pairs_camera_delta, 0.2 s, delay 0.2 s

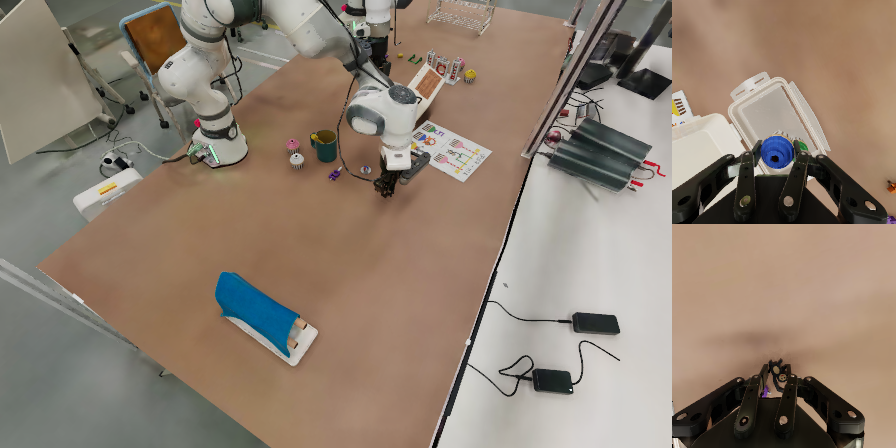R 168 -107 1086, 2 59 81, -68 60 -42, 34. L 170 -581 1360, 8 65 75, -51 -62 60, 53. Camera 858, -3 -59 -81

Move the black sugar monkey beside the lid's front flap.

R: position x=+0 y=+0 z=+0 grip=+1 | L: position x=-7 y=+9 z=+3 rotation rx=+0.1 ry=-0.3 rz=+0.6 grip=-1
